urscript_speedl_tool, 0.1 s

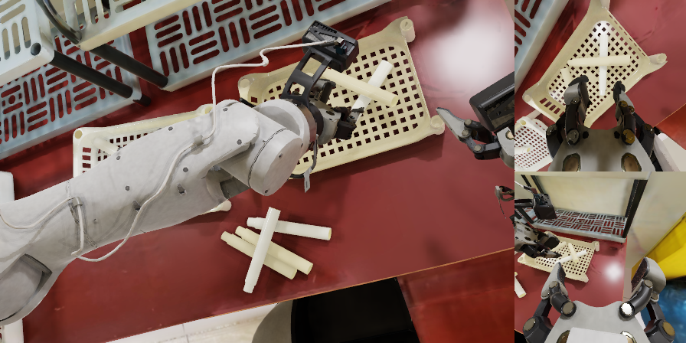R 42 655 204, -45 28 85, 88 -2 48, 120. L -151 759 215, 25 88 40, 84 0 -54, 41. Camera 857, -35 93 15, 94 35 0

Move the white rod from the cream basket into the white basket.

speedl(in_tool([0.000, 0.000, 0.000, 0.00, 0.00, 0.00]), a=5) # right
rq_move(0) # right
speedl(in_tool([-0.008, 0.011, 0.021, -0.05, 0.00, 0.07]), a=5) # left
rq_move(166) # left
